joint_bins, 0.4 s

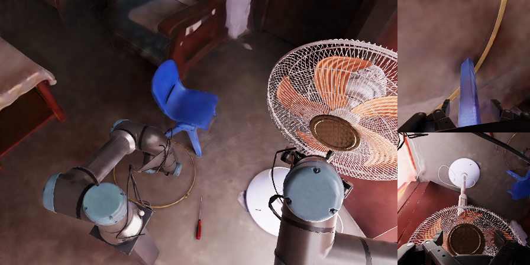R joints 105 -142 120 -104 -107 22, 238 -185 1074, 62 -14 -77, 22 97 0, 88. L joints 98 29 52 -210 -83 44, 651 568 84, 61 21 -76, 37 78 51, 72. Camera -142 -61 1676, 49 23 -84, 42 -91 0

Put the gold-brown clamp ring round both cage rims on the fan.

128 128 128 128 128 128 255 128 130 124 130 128 128 208
